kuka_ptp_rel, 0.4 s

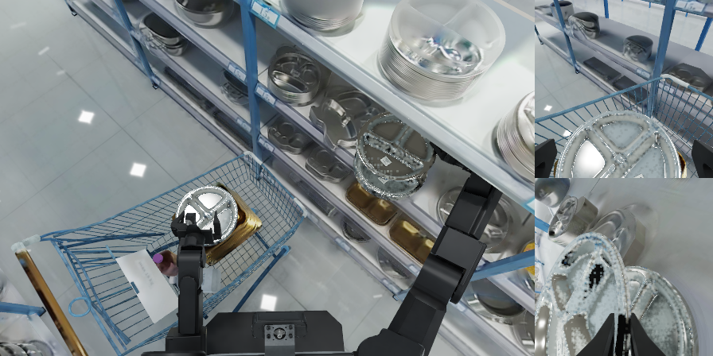R joints -48 37 -11 -55 -65 14 79, 591 -481 153, 72 47 -51, 9 -80 -60, 12. L joints -3 -5 2 113 6 -1 -42, 439 228 -4, 93 -2 -37, -2 -100 1, 99. Camera 77 17 1067, 41 0 -91, -2 -100 0

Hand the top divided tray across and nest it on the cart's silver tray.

R: PTP_REL {A1 5.82, A2 -0.39, A3 3.22, A4 -12.96, A5 -5.18, A6 -10.12, A7 -0.96}
R: GRIP(0.0)
